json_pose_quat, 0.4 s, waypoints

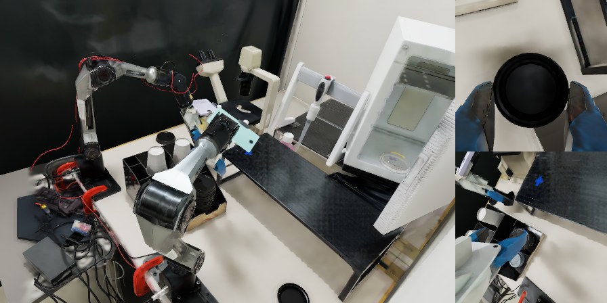R 241 -80 201, 39 47 -79, 38 -87 -33, 95. L 377 113 75, 29 -33 -90, -36 -91 22, 92. Camera -299 -654 847, 59 54 -60, 74 -67 12
{"right": {"position": [0.241, -0.080, 0.201], "rotation": [0.213, -0.935, -0.148, -0.244], "gripper": 0.095}, "left": {"position": [0.377, 0.113, 0.075], "rotation": [0.141, 0.961, -0.160, 0.174], "gripper": 0.092}}

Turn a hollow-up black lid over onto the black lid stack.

{"right": {"position": [0.268, -0.060, 0.269], "rotation": [0.446, -0.861, 0.069, -0.235], "gripper": 0.096}, "left": {"position": [0.380, 0.089, 0.142], "rotation": [0.314, 0.931, 0.126, 0.135], "gripper": 0.086}}
